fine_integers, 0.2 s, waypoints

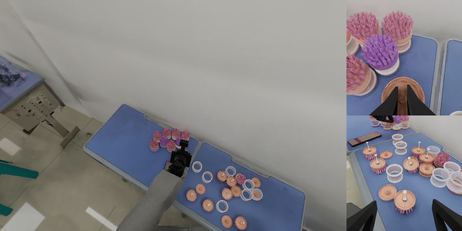R 123 -293 138, 82 44 -37, 48 -88 0, 66. L 521 1 72, 72 -20 -67, -26 -97 0, 11. Base. Camera 161 61 972, 56 -1 -83, -1 -100 0
12258,-29286,13772,-23257,-5894,-15708,6629,52144,120,7245,27489,-3624,12281,1056,0,0,0

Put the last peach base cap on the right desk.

12261,-29293,13769,-23261,-5888,-15707,6744,50850,-900,7669,26863,-4846,11941,0,-1,-1,-7
